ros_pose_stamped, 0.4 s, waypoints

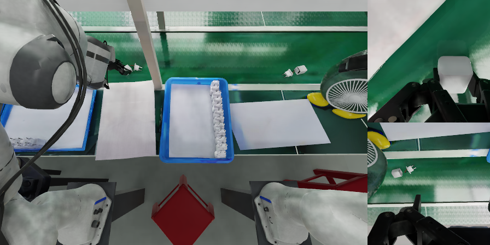R 347 -446 398, 48 0 -88, 2 100 2, 87. L 657 308 13, 35 -35 -87, 72 69 1, 40. Camera 84 1 725, 34 -1 -94, -1 -100 0
right_pose: {position: {x: 0.3467, y: -0.4460, z: 0.3979}, orientation: {x: 0.014, y: 0.969, z: 0.005, w: 0.246}}
right_gripper: {position: 0.0874}
left_pose: {position: {x: 0.6571, y: 0.3077, z: 0.0128}, orientation: {x: 0.378, y: 0.889, z: -0.098, w: 0.237}}
left_gripper: {position: 0.0398}

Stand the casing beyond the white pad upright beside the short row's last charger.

left_pose: {position: {x: 0.6158, y: 0.3376, z: 0.0554}, orientation: {x: 0.348, y: 0.903, z: -0.092, w: 0.235}}
left_gripper: {position: 0.0004}
